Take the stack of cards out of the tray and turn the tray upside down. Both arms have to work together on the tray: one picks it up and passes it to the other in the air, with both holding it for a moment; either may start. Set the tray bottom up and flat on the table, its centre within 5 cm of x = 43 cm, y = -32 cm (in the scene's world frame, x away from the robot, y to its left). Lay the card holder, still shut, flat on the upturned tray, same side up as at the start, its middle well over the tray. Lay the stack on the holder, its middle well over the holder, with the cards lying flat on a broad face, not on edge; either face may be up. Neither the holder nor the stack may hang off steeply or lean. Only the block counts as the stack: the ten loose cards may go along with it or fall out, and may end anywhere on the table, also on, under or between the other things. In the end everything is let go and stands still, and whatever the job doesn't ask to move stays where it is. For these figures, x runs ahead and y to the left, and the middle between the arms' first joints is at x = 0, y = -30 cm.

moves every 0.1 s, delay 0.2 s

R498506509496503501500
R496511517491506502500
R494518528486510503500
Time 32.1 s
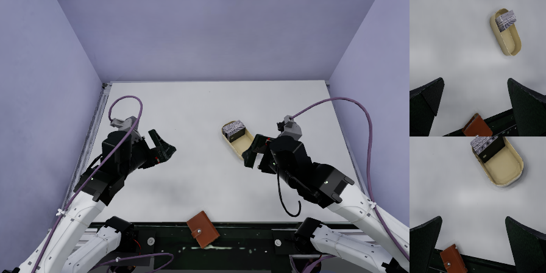C557 R536667340475555579592540502087 L462672346539549578582442495086

R491519536483513505500
R488516539482515507494
R488513538482515508494
R488509537483516509495
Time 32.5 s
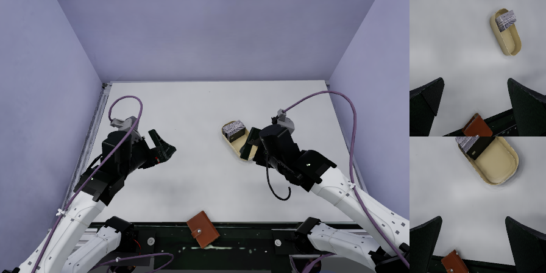C557 R536676348484568571592537486086 L462672346539549578582442495086

R489511537483516509500
R490515536482516508500
R491518535481517508500
R491518535480517507500
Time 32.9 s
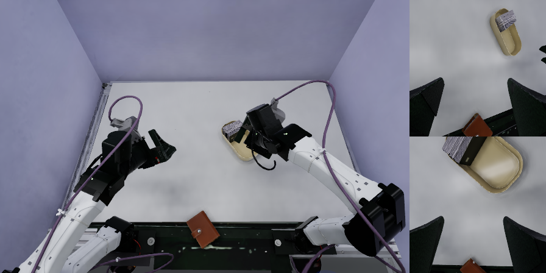C557 R533682360491580559586536464081 L462672346539549578582442495086

R491517534480517507500
R492517533479517507500
R493519531479517506500
R497512518484513504500
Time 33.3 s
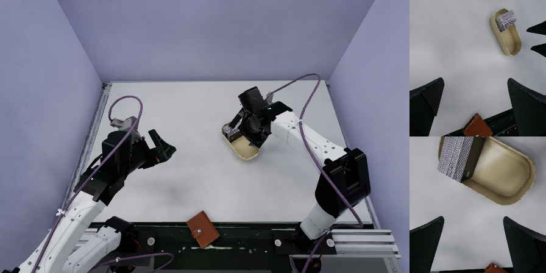C557 R529690373494590544577532444081 L462672346539549578582442495086

R498511514484512504500
R499509509485511503500
R497506515486511504500
R500507510489508502500
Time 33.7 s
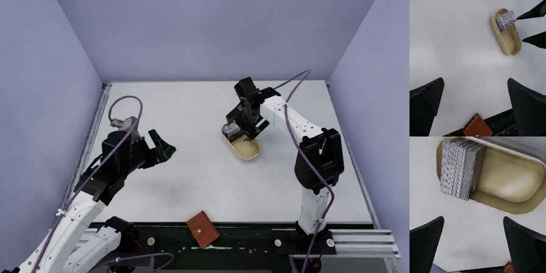C557 R527696382495595530568525431081 L462672346539549578582442495086

R502508504488507501500
R502505501489507501500
R501502505491507502500
R502503504492506501500
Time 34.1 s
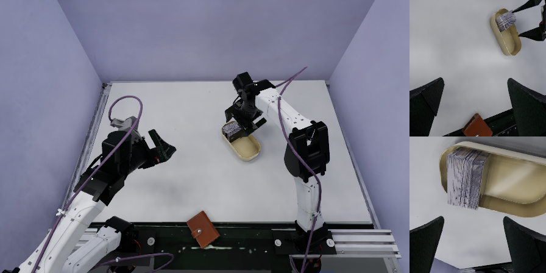C557 R526699388495598521562520424081 L462672346539549578582442495086

R503504502492506501500
R503503502492505500500
R502503502492505501500
R503503502492505501500
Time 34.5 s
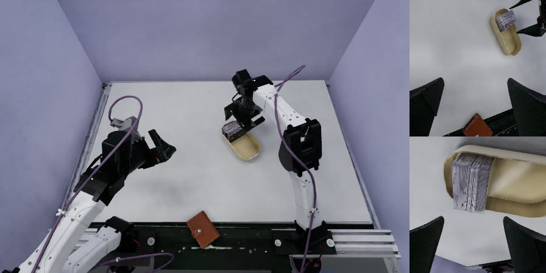C557 R525701390494599516558516420081 L462672346539549578582442495086

R504502499493504500500
R505500496495503500500
R505498495496502500500
R504497495497502500500
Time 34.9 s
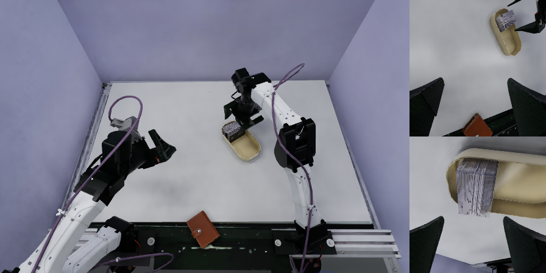C557 R525702393493599512555514418081 L462672346539549578582442495086

R504497495497502500500
R504497496497502499500
R504497497
R503497499
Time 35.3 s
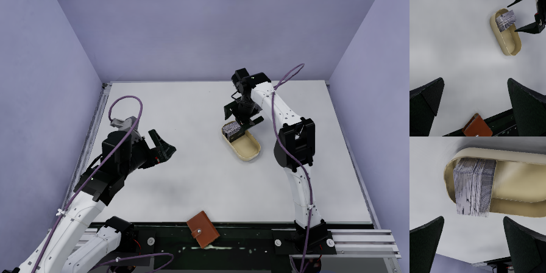C557 R525702392494599510555512417081 L462672346539549578582442495086

hold
R501503499
R500503500
R499502501
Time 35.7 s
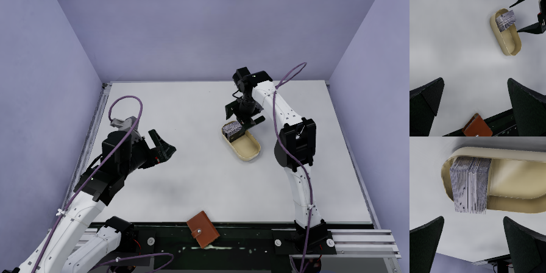C557 R526701391494599509554511416081 L462672346539549578582442495086

hold
hold
hold
hold
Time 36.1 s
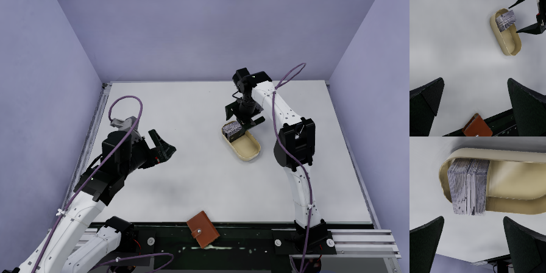C557 R526702391494600508554510416081 L462672346539549578582442495086

R499508503
R499515505501501501500
R499517506
R499522505
R499520504
R500520503
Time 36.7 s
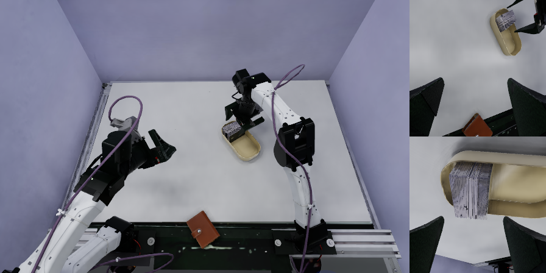C557 R526704392494599509554511416081 L462672346539549578582442495086

R500518502
R500516502
R500515503
R500516501
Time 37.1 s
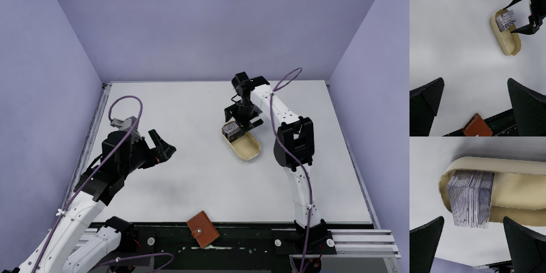C557 R525708393494599509553511416081 L462672346539549578582442495086

R500518501
R501516500
R501513500
R501510499
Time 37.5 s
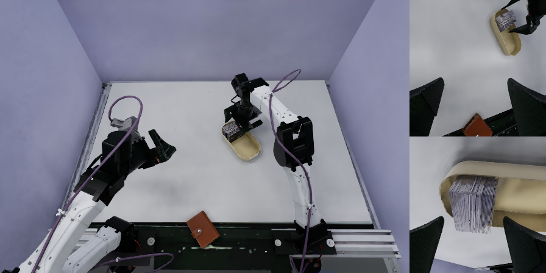C557 R525710394494599510553512416081 L462672346539549578582442495086

R501508499
R501508498
R501508498
R502507498
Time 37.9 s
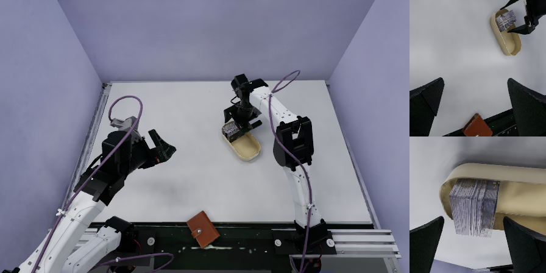C557 R525711394494599510553512416081 L462672346539549578582442495086

R501503500
hold
hold
hold
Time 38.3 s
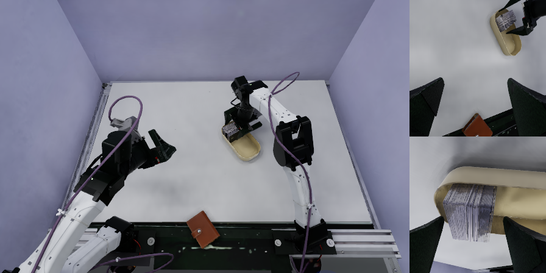C557 R525713393494599509553511416081 L462672346539549578582442495086

hold
hold
R500500500500500499460
R500500500500500499460
R500500500500500499460
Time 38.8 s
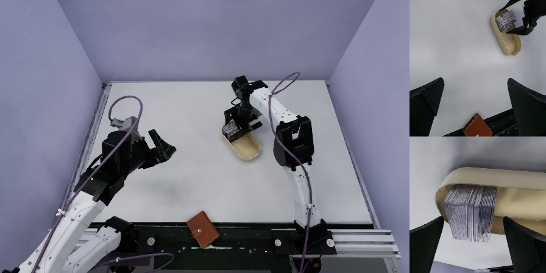C557 R525713393494599509553511416075 L462672346539549578582442495086

R500500500500500499472
R500500500500500499472
R500501501501500499472
R502491498
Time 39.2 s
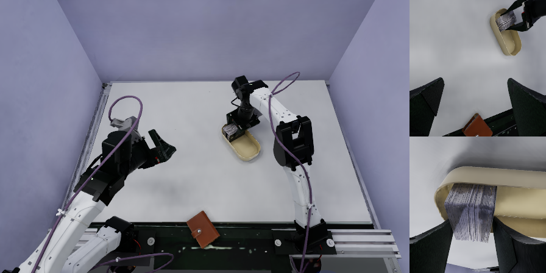C557 R525712393494599509553511416050 L462672346539549578582442495086

R504482494
R507469489
R509456485502500500490
R512444484506499503490
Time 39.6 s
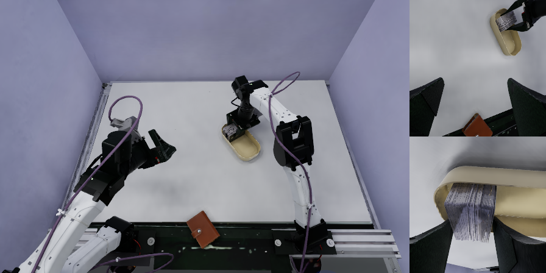C557 R526712393494599508553510416050 L462672346539549578582442495086

R512435486511499506474
R518428493518499511474
R520425503525498516474
R526434514530497519490
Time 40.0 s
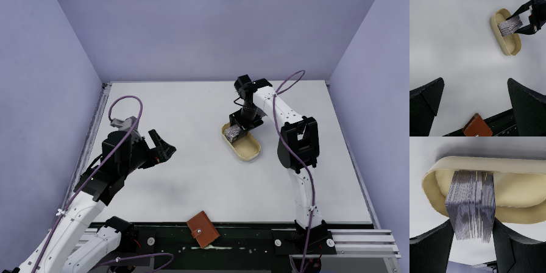C557 R529706388494600507552509415047 L462672346539549578582442495086

R529444521532495520490
R530457527533494519490
R529463530534492519490
R527468532536491519490
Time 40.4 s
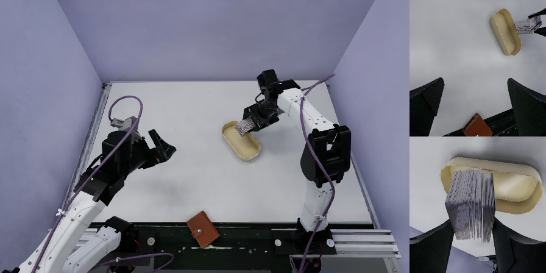C557 R540694388483595526547531417047 L462672346539549578582442495086

R526468533538491520490
R525469534540490520490
R524469535542490519490
R522472535543489518490
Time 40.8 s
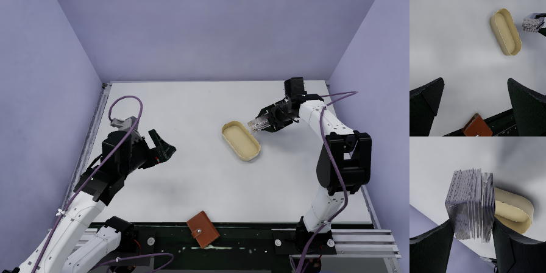C557 R554697392470586542540551424047 L462672346539549578582442495086

R520473534544489518490
R517479532545489517490
R514489530545489517490
R508498523542489515490
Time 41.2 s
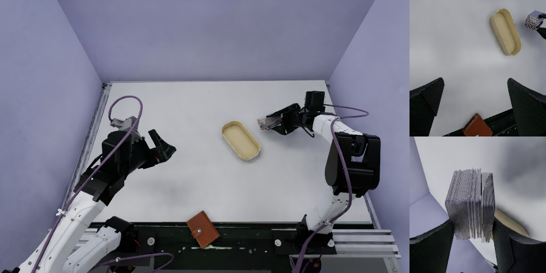C557 R565701398458567561529573439047 L462672346539549578582442495086

R502496518539490514490
R498485515537490512490
R496477513532492507490
R497480508524493504490
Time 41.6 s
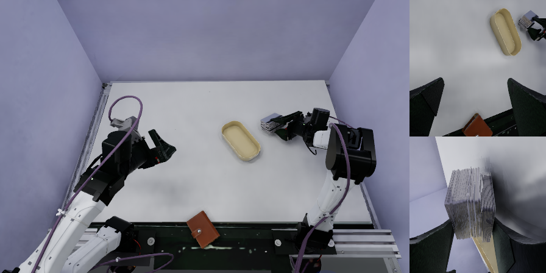C557 R570713402448545573518589459047 L462672346539549578582442495086

R497482503517495501490
R497483502514495500490
R497486500511496499490
R498489499510496499490
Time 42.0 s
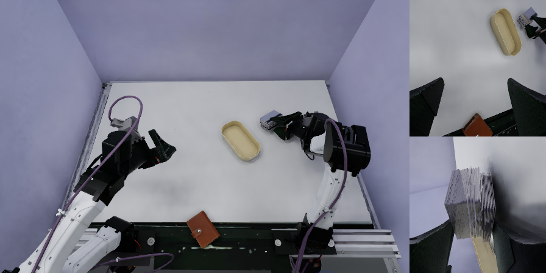C557 R570714405445531577514595472047 L462672346539549578582442495086

R498492498508497499490
R498495498507497499490
R498497498506497499490
R498497497506498499490
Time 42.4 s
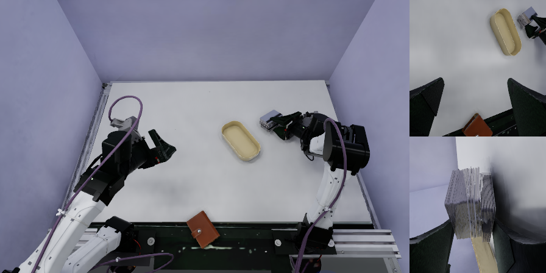C557 R569714405444529578514596475047 L462672346539549578582442495086

R499496497505498498490
R499496497505498498490
R499496497504498498490
R499496497504498498490
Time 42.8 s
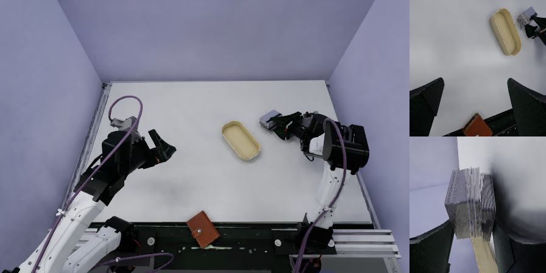C557 R569714405443527578513596476047 L462672346539549578582442495086

R499496497504498498490
R499496497504498498490
R499496498504498498490
R499497498503498499490
R499497499
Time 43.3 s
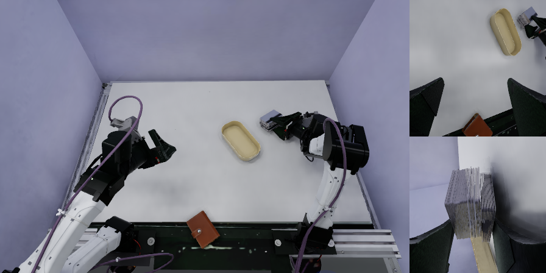C557 R569714405443527578514596477047 L462672346539549578582442495086

R499497499
R499497499
R499498500
R499498500
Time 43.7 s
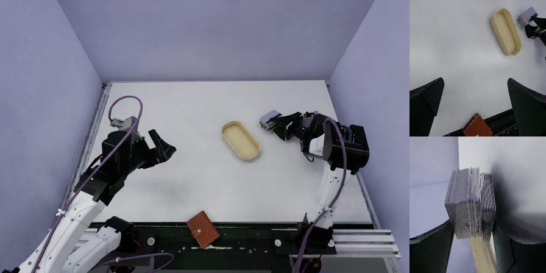C557 R569714405443526578515597479047 L462672346539549578582442495086

R499498500
R499498501
R500498501
R500498501
R500498501
R500498501
R500498501
R500498501
R500498501
R500498501
R500498501
R500498501500500500514
R500498501500500500507
R500498501500500500506
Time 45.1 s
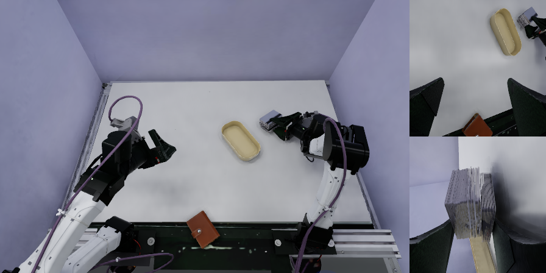C557 R569714404442526578516597479047 L462672346539549578582442495086

hold
hold
hold
hold
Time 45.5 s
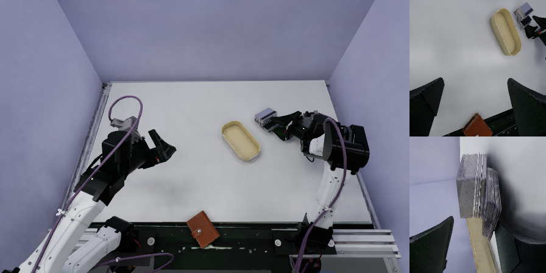C557 R569713404442525577515597480054 L462672346539549578582442495086

R501498501494501495506
R501495502487501490507
R503494498481501485512
R506495495479502481507
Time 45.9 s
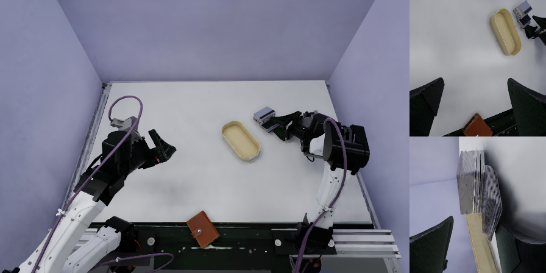C557 R569713404442527577516596477057 L462672346539549578582442495086

R509499485482501483500
R513506475485500487500
R515498469489498489500
R516483470494495489500
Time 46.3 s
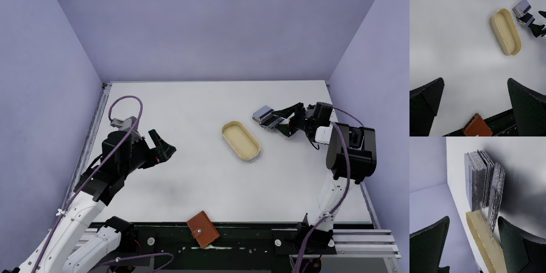C557 R571707404447545572527589464066 L462672346539549578582442495086

R513473476499490485500
R507468483503485481500
R498471488506480479500
R492479486504479478500
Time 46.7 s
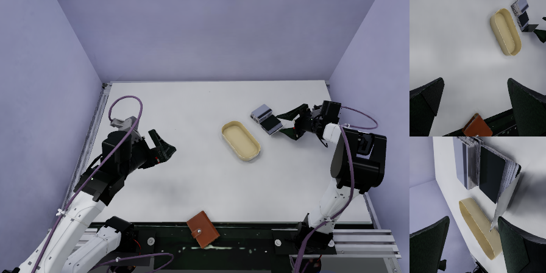C557 R574702397449554567536584460066 L462672346539549578582442495086

R484489483503478478476
R477492483503478477476
R473496485504478477483
R473498487505478476500
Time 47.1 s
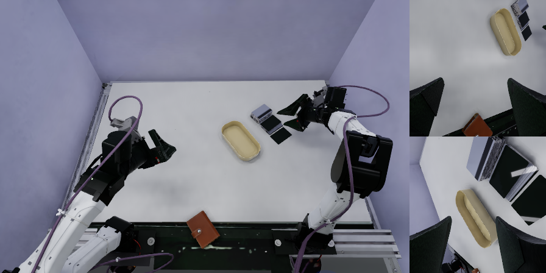C557 R573693396447559561557578474051 L462672346539549578582442495086

R475501490506479476500
R477504492506479476500
R478508493506479476500
R479510494507480476500
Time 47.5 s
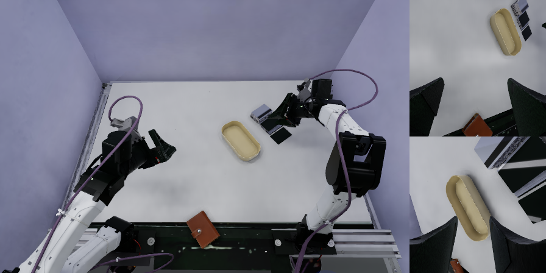C557 R562692394447567552574566491042 L462672346539549578582442495086

R480516495507480476500
R481520496506480476500
R482522497506480476500
R483524500506480476500
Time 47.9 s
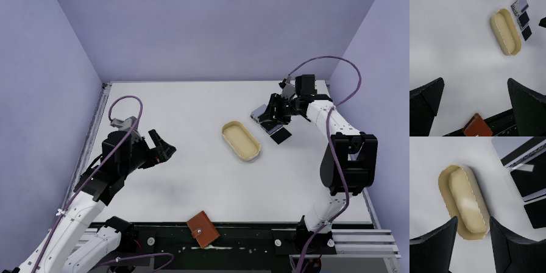C557 R553693392450573546585551512042 L462672346539549578582442495086

R486529499505481477500
R490530499503483478500
R494527500503485481500
R499520501502490485500
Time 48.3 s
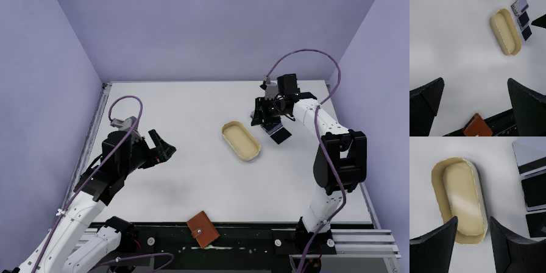C557 R546696391455579542589533532042 L462672346539549578582442495086

R500517502502492487500
R500516501502493489500
R498517501502492489500
R497518500501492489500
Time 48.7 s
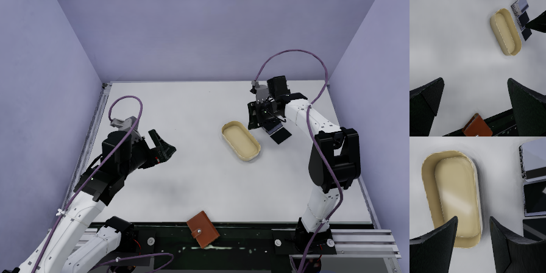C557 R544700391460582540588522542042 L462672346539549578582442495086

R496519500501492489500
R497519501501492489500
R499516502501494491500
R501512502501496493500
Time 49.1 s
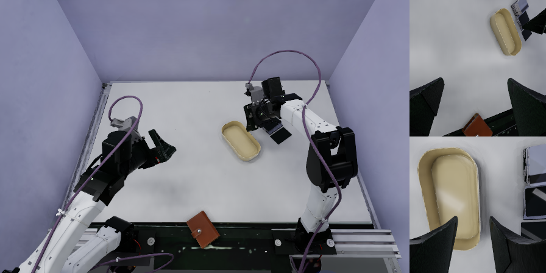C557 R542702390463584539586515548042 L462672346539549578582442495086

R502510503500498495500
R502509503500499496500
R502509503500499496500
R502509503500499496500
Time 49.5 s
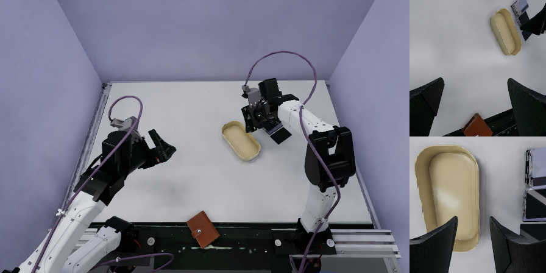C557 R541703390465585539585512551042 L462672346539549578582442495086

R501508502500499497500
R500506501
R500502501
R500499501
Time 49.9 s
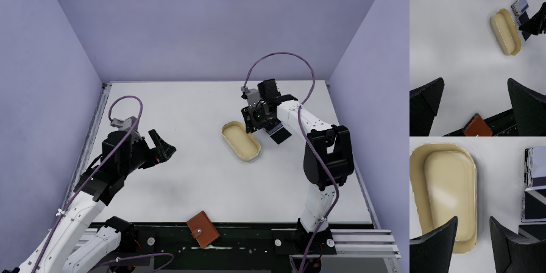C557 R542705390467586538585510551042 L462672346539549578582442495086

hold
hold
R499507499500499500494
R499515497500499500494
R499516496500499500495
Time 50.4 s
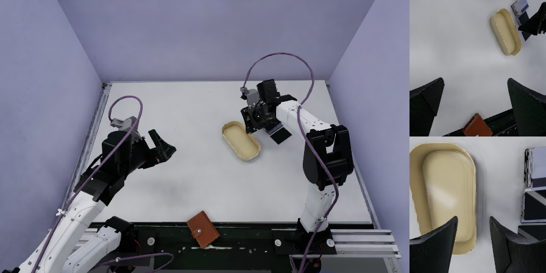C557 R542706391467586538585509552042 L462672346539549578582442495086

R500522494
R500524494
R501523495
R501522494
